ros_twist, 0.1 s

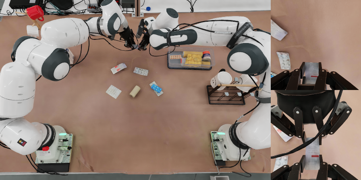R 589 -4 108, 10 44 -89, 98 -21 0, 36. L 601 47 106, -7 -35 -93, 98 -19 -1, 36. Camera -85 18 1038, 36 1 -93, 0 -100 -2

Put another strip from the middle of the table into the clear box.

right_twist: {linear: {x: 0.000, y: 0.000, z: 0.000}, angular: {x: 0.00, y: 0.00, z: 0.00}}
right_gripper: {position: 0.000}
left_twist: {linear: {x: 0.000, y: 0.000, z: 0.000}, angular: {x: 0.00, y: 0.00, z: 0.00}}
left_gripper: {position: 0.060}
